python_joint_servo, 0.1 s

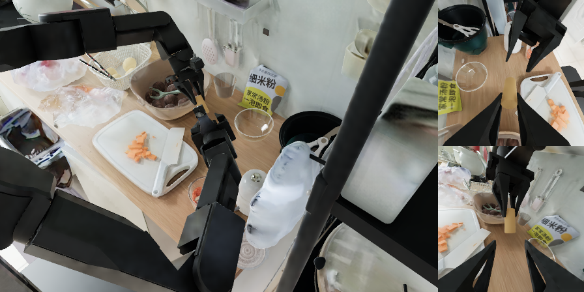R joints -37 41 50 -83 -29 26 1, 518 -131 174, 57 78 -27, 82 -48 32, 49. L joints 72 -1 -70 26 37 -75 -18, 552 -60 186, -13 -68 -72, -98 18 1, 24. Camera 13 -628 940, 47 42 -78, 67 -74 0
right.servo_j([-0.644, 0.708, 0.869, -1.445, -0.505, 0.458, 0.021])
right.gripper.move(0.049)
left.servo_j([1.262, -0.026, -1.215, 0.459, 0.652, -1.309, -0.313])
left.gripper.move(0.024)

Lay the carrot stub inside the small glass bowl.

right.servo_j([-0.646, 0.702, 0.870, -1.443, -0.501, 0.455, 0.020])
right.gripper.move(0.050)
left.servo_j([1.264, -0.023, -1.217, 0.454, 0.651, -1.312, -0.314])
left.gripper.move(0.010)
